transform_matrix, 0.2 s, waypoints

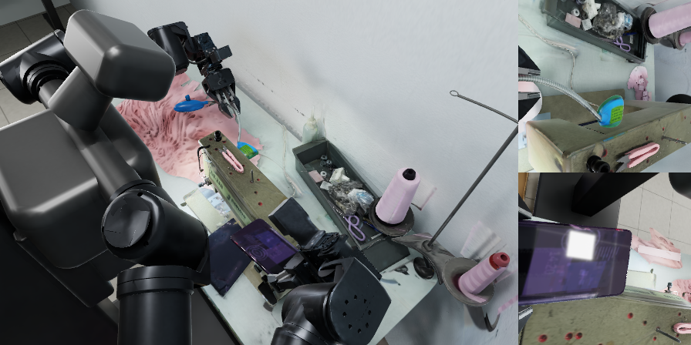R 195 -291 305, -7 52 -85, 99 14 1, 81. L 402 184 250, -5 -75 -66, -100 7 0, 17. Camera -43 -500 1012, 38 48 -79, 78 -62 0
right matrix: -0.127 0.990 -0.066 0.195 0.839 0.143 0.525 -0.291 0.529 0.011 -0.849 0.305; gripper: 0.081
left matrix: -0.045 -0.998 -0.048 0.402 -0.661 0.066 -0.748 0.184 0.749 -0.002 -0.662 0.250; gripper: 0.017

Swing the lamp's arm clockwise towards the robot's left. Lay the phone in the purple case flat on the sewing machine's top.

right matrix: -0.097 0.994 -0.051 0.222 0.854 0.109 0.509 -0.270 0.512 0.006 -0.859 0.309; gripper: 0.040
left matrix: -0.077 -0.993 -0.089 0.406 -0.666 0.118 -0.737 0.182 0.742 0.002 -0.670 0.248; gripper: 0.000
